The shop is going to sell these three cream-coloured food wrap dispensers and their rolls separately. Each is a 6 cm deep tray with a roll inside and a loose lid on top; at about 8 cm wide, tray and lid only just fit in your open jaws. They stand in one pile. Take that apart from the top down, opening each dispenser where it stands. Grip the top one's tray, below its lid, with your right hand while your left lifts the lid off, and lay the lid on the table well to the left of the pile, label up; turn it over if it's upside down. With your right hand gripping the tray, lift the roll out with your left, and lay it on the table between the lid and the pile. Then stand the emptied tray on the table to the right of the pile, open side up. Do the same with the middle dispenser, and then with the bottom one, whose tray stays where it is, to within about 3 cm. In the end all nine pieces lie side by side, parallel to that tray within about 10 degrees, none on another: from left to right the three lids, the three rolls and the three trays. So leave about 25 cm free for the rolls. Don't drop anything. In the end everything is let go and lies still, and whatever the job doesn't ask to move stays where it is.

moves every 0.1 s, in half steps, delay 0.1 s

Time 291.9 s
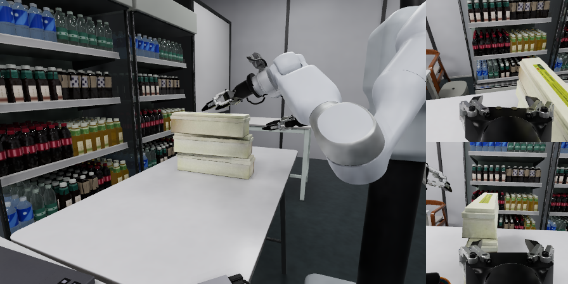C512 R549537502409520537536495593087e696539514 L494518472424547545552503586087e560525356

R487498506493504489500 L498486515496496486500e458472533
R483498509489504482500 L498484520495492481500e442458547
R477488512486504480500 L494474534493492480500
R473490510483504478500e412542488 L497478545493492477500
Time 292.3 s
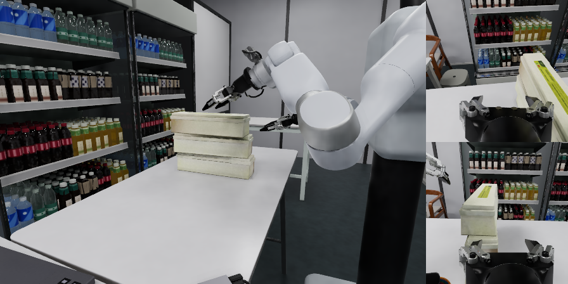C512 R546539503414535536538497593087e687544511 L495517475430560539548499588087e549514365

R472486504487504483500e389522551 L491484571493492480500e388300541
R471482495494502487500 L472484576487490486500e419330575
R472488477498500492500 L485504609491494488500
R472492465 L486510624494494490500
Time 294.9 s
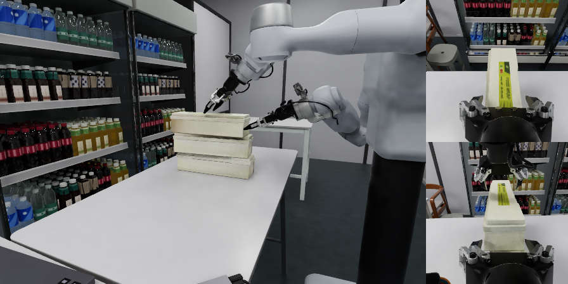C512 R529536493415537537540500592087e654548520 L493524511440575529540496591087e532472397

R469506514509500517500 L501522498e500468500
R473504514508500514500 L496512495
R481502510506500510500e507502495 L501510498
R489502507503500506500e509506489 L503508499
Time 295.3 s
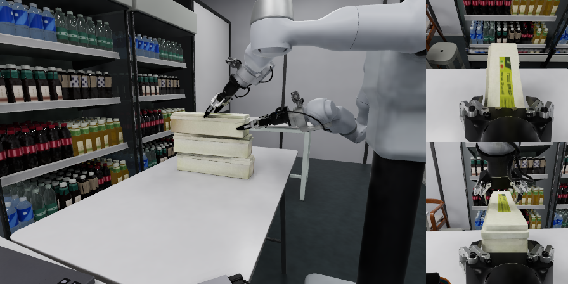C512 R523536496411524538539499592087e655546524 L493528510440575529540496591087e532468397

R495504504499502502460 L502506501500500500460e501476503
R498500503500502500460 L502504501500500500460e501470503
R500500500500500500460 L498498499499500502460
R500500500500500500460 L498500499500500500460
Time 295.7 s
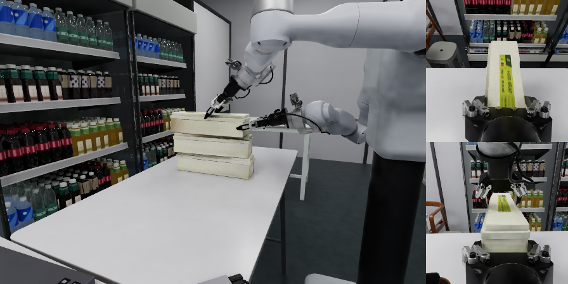C512 R522536496411523539540500592079e655547523 L493529510440575529540496592080e532466398

R499500502500500500460 L500498500500500500460
hold
hold
hold
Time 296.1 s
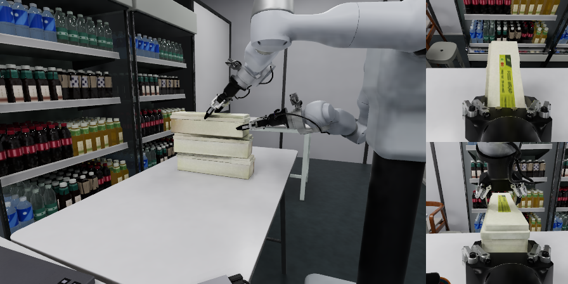C512 R522536496411523539540500592079e655547523 L493529510440575529540496591080e532465398

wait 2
L500492500
L500482500
L495466485
L488456470
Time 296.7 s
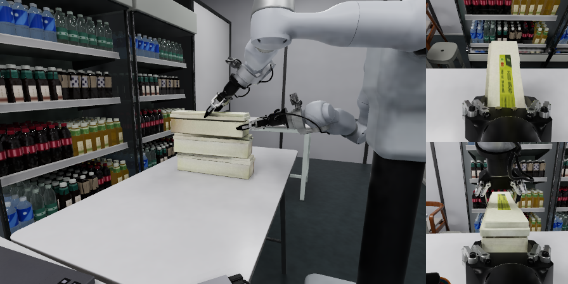C512 R522536497411523539540500592079e655547523 L493527510441575529540496592080e532464396

L475458437e500460433
L468468412e502464409
L456486384
L455506374
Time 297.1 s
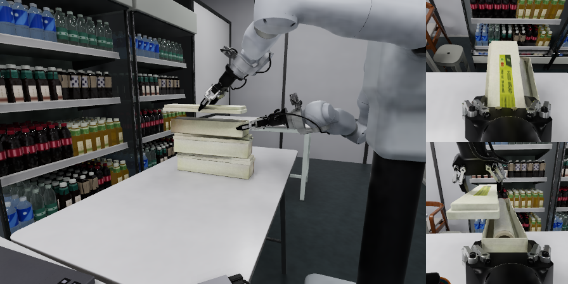C512 R522536497411523539540500592079e655547523 L486519493440575529540496592080e533459379

L455526372
L459538376
L462556378e533544392
L462566378e538550399
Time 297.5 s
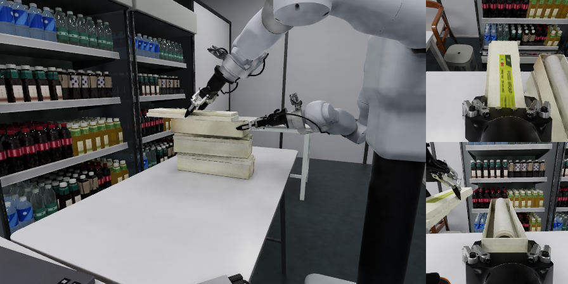C512 R522536497411523539540500592079e655547523 L477524471440574529540496592080e537461358

L464572379
L460568377
L460570375
L459570376
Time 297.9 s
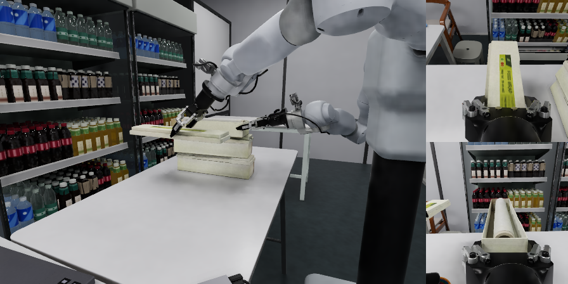C512 R522536497411523539540500592079e655547523 L468539444440574530541496591080e547469338

L456570373498496499490e550528439
L456570370e548526445
L456568370
L455566372
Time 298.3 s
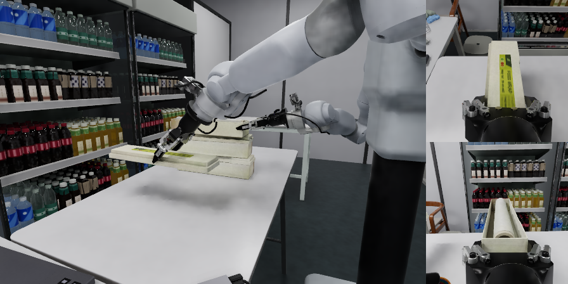C512 R522536497411523539540500592079e655547523 L460550423440574530541496591080e555472328

L455570372
L455568372
L458572381
L463580393
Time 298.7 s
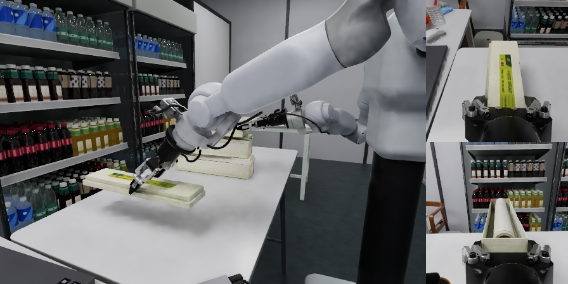C512 R522536497411523539540500592079e655547523 L450564397440574530540496591080e561475323

L478586427
L488584453e490536513
L498570483e490536513
L499556490
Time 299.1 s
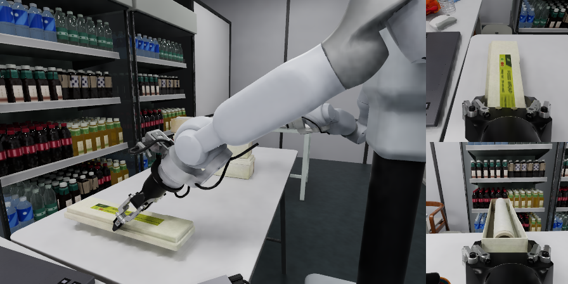C512 R522536497411523539540500592079e655547523 L447580386440575529539497592080e560479324

L498532499
L501518498
L501506498500498500514
L503504499501500498508
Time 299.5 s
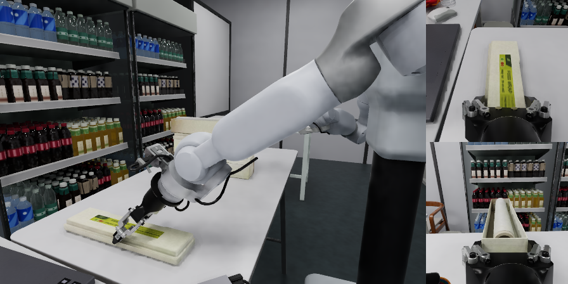C512 R522536497411523539540500592079e655547523 L446584386440575528539496592080e559481325

L502504501501500498507
hold
hold
hold
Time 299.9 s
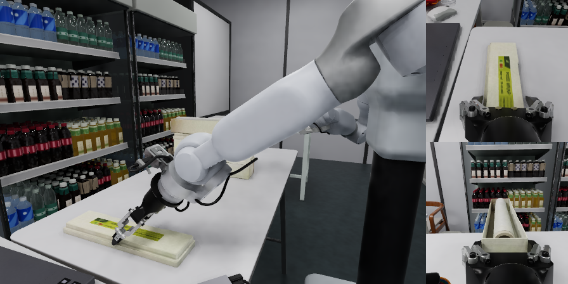C512 R522536497411523539540500592079e655547523 L446584386440575529539496592086e559481325

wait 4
L500488500
L500476500
L501446510
L504428521
L514414552501502503467
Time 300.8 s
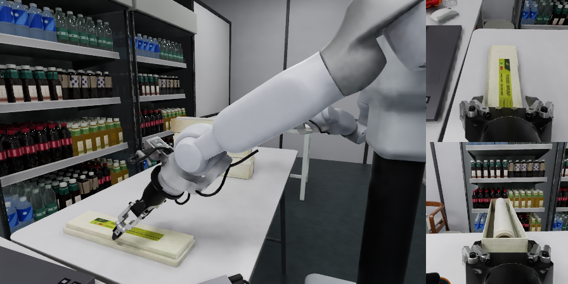C512 R522536497411523539540500592079e655547523 L447576387441576528538496592086e560479323

L524412574501502503467
L537418607502504501476
L543424620502502501493
L548430632
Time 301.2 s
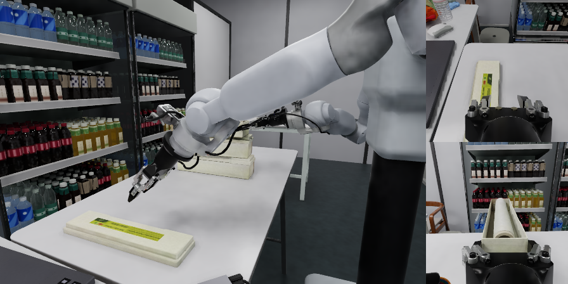C512 R522536497411523539540500592079e655547523 L453561403440575526537497593054e560476323

L549430635500506500500
L546430631e464510537
L545428628e460510544
L548434628
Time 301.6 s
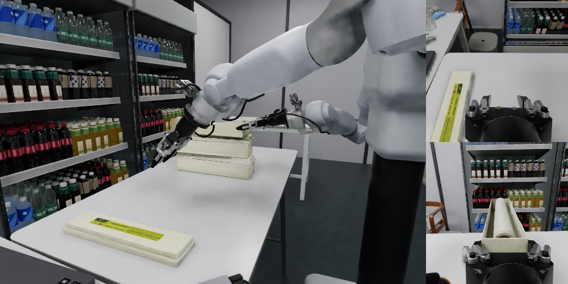C512 R522536497411523539540500592079e655547523 L461550424440576526538498593054e554476329

L548432628
L545428628
L546428627500502500500
L545430626
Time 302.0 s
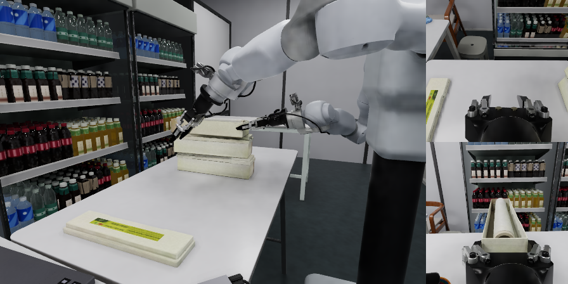C512 R522536497411523539540500592079e655547523 L471536451441577526538498593054e543475345

L542428626
L541436621499502502500
L541438621
L543456625
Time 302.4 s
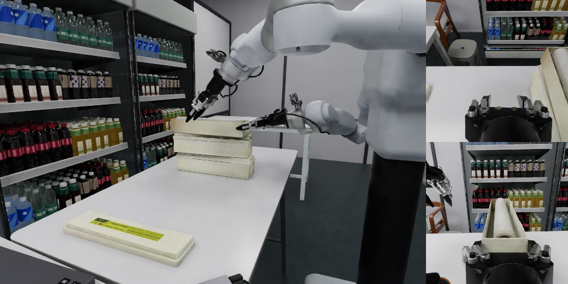C512 R522536497411523539540500592079e655547523 L481524476442577526539499592054e535472366

L542472626
L542496622498502499500
L539508615e496474618
L531516590e501472593
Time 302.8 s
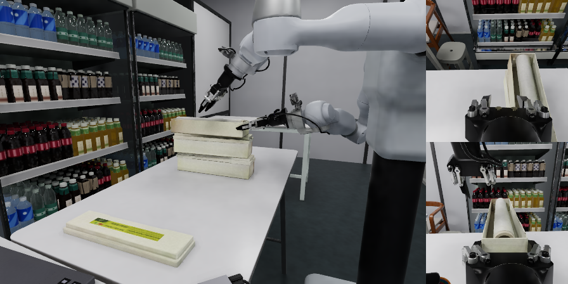C512 R522536497411523539540500592079e655547523 L489522498442577526540499592054e531470386

L521516568
L509516536
L504512516
L498508503e502474508
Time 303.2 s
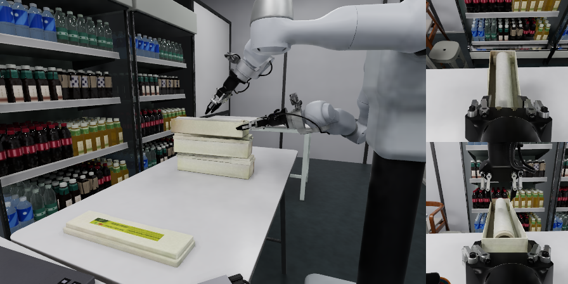C512 R522536497411523539540500592079e655547523 L493525510442577526540499592054e532467399

L498502503e501472505
L494494499
hold
hold
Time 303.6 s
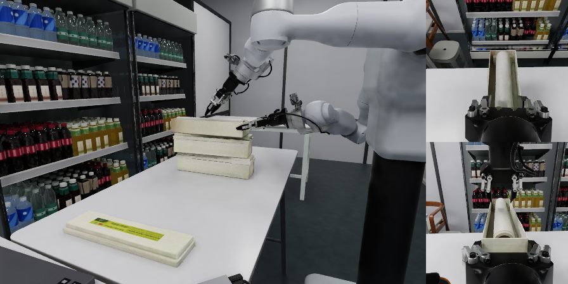C512 R522536497411523539540500592079e655547523 L493525511442577526540499592054e532464400

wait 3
L500504500
L499506502
L499516502e501484505
L499524502e502484508
L497528501
L497534501
